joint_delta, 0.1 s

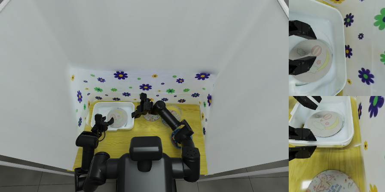R joints -44 -13 43 -78 -134 45 -75, 443 83 69, 2 47 -88, -2 -88 -47, 14. L joints 15 26 21 -139 36 76 -2, 431 297 71, 70 -14 -70, -18 -98 2, 54. Camera -85 -5 1349, 49 0 -87, -3 -100 -1

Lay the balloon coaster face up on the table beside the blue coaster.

R500500500500500500500492 L436499503613572502526501
